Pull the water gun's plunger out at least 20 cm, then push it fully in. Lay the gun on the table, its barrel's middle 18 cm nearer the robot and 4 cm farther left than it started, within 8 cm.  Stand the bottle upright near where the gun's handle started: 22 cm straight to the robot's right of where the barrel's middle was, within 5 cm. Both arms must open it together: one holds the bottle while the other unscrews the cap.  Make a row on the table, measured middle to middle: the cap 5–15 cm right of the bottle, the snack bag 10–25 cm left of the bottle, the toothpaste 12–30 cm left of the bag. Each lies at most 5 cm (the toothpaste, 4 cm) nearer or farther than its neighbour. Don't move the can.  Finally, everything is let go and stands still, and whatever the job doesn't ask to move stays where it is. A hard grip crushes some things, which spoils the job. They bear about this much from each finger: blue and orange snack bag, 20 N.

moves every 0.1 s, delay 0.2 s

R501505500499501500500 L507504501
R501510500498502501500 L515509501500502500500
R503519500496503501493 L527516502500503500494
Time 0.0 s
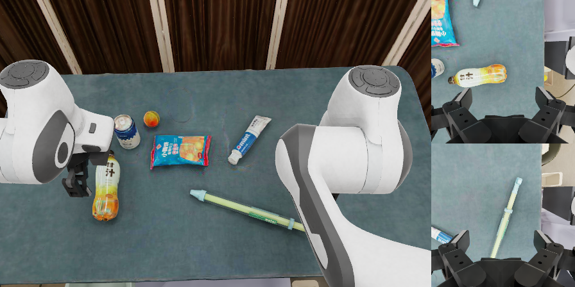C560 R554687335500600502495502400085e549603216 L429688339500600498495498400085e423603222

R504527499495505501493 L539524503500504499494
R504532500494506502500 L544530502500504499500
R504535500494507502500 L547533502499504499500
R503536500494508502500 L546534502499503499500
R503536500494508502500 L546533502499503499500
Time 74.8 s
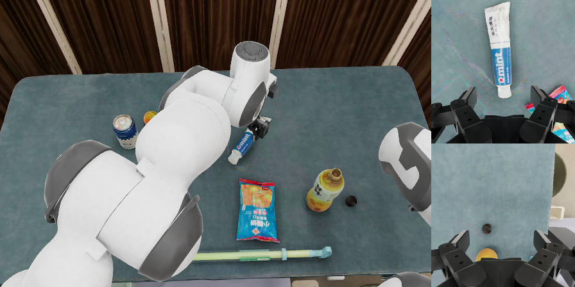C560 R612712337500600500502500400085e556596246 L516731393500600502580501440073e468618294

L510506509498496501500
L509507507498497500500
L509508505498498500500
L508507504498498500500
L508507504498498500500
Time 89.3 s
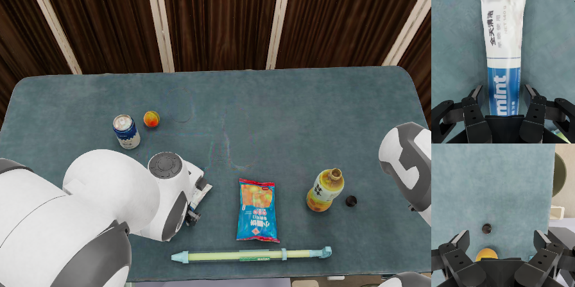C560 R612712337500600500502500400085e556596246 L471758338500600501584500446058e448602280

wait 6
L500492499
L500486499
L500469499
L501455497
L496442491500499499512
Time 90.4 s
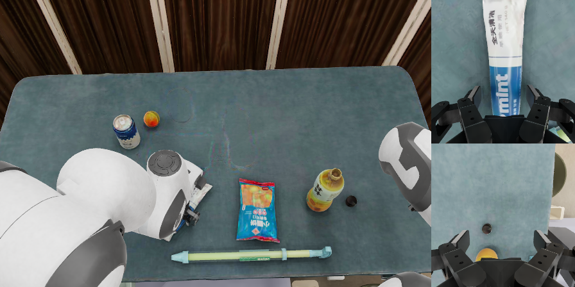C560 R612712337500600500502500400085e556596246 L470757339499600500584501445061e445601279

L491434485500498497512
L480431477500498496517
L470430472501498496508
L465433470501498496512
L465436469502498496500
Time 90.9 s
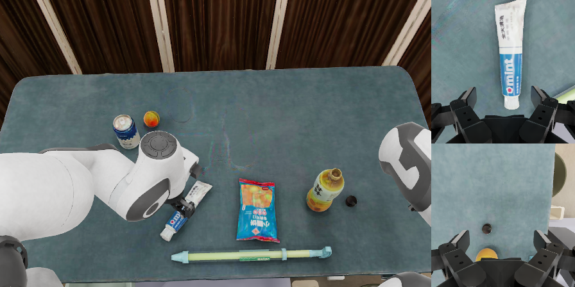C560 R612712337500600500502500400085e556596246 L466737338497600499583502444077e421597267

L473449473503498496500
L480461478503499497500
L490478484503500498500
L496491490
L500499494
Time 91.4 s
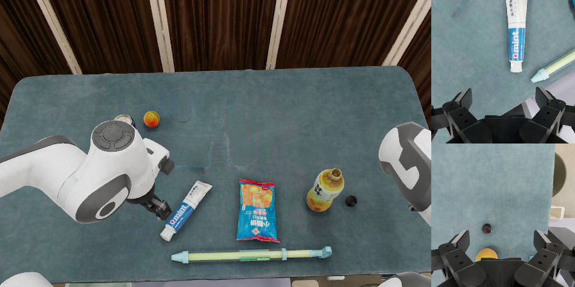C560 R612712337500600500502500400085e556596246 L454717330500600498584499446085e393603242

L500503497
L500503499
L499502500
L499502501
hold
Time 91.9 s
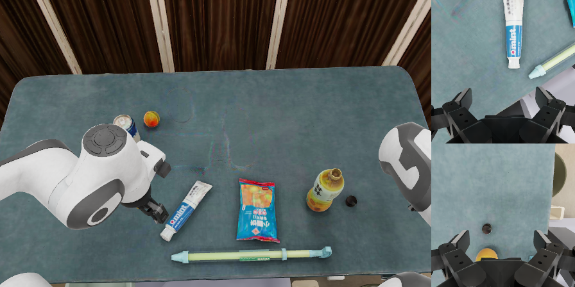C560 R612712337500600500502500400085e556596246 L454715327501600499584498446085e389606238

hold
hold
hold
hold
hold
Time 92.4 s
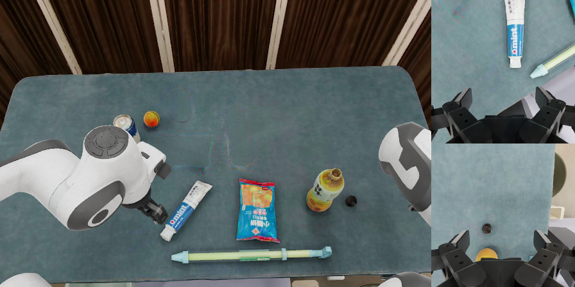C560 R612712337500600500502500400085e556596246 L453715327500600500584500445085e390606237

hold
hold
hold
L502500501
hold
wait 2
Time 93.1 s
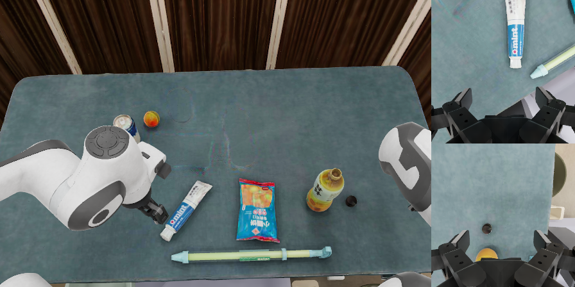C560 R612712337500600500502500400085e556596246 L453716328500600500584500446085e390606238

hold
hold
hold
hold
hold
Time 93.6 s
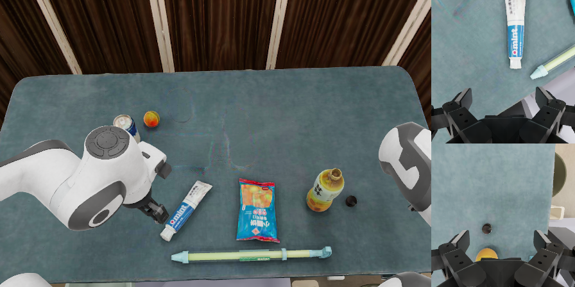C560 R612712337500600500502500400085e556596246 L454716328500600500584500446085e390606238

hold
hold
hold
hold
hold
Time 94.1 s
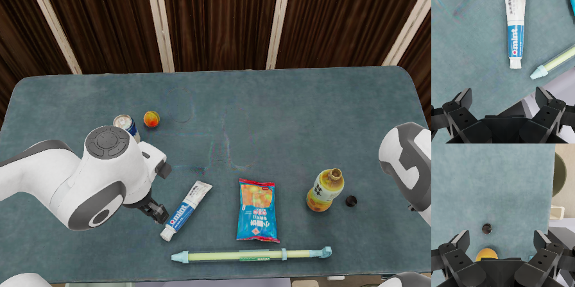C560 R612712337500600500502500400085e556596246 L454716328500600500584500446085e390606238

hold
hold
hold
hold
hold
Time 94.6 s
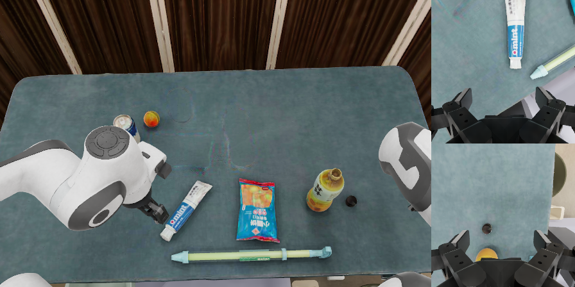C560 R612712337500600500502500400085e556596246 L454716328500600500584500446085e390606238

done
